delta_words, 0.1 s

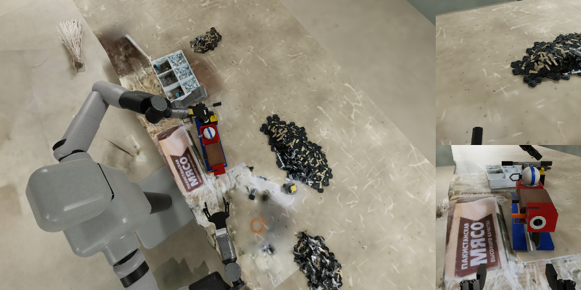R -2 929 -17, -25 24 94, 97 1 26, 70. L -20 874 362, 74 64 20, 26 0 -97, 0. Camera 1046, 1 97 24, 100 -1 0

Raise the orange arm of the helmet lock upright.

R down 2 near 1 tipaway 0 L right 0
